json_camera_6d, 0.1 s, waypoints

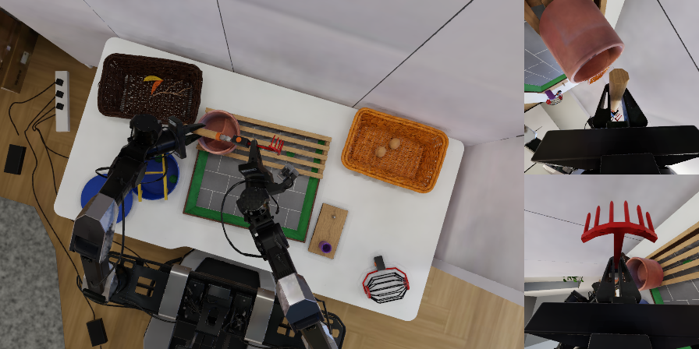R -19 -73 1124, -5 -94 33, 37 28 88, 8. L -167 -122 1210, 79 -33 51, -2 -85 -52, 19. Camera 1415, 0 -4 -100
{"right": {"position": [-0.019, -0.073, 1.124], "rotation": [0.927, -0.169, -0.335, 0.372, 0.283, 0.884], "gripper": 0.008}, "left": {"position": [-0.167, -0.122, 1.210], "rotation": [-0.613, -0.403, 0.680, -0.020, -0.852, -0.523], "gripper": 0.019}}

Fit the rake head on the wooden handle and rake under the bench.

{"right": {"position": [-0.030, -0.075, 1.129], "rotation": [0.927, -0.169, -0.334, 0.370, 0.277, 0.887], "gripper": 0.000}, "left": {"position": [-0.168, -0.123, 1.211], "rotation": [-0.610, -0.404, 0.682, -0.020, -0.852, -0.522], "gripper": 0.000}}
